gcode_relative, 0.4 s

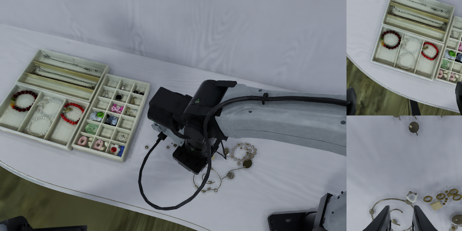R 167 -52 49, -3 -3 -100, 76 -65 -1, 22. L 273 360 300, 44 1 -90, 1 -100 0, 98. Camera 8 27 608, 44 -5 -90, -6 -100 3

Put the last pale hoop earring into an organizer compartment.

T1 G91 G1 X-3.6 Y-9.1 Z-9.5 A-0.6 B0.2 C-1.3 S22.0
